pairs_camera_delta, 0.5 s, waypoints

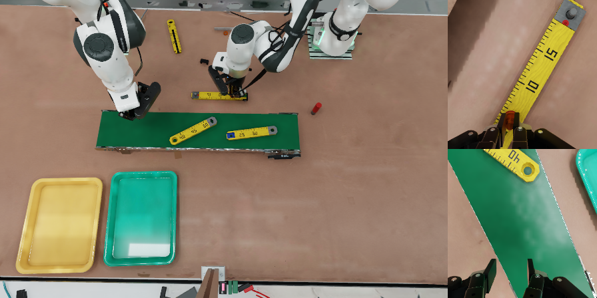R -302 -135 963, -1 31 95, -44 85 -29, 43. L 37 -237 1140, -6 32 94, -48 -84 25, 14. Camera 1036, 1 -32 -95

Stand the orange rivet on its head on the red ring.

R: position x=+0 y=+0 z=+0 | L: position x=+0 y=+1 z=+3 rotation rx=+0.1 ry=+0.1 rz=-0.1 grip=-11
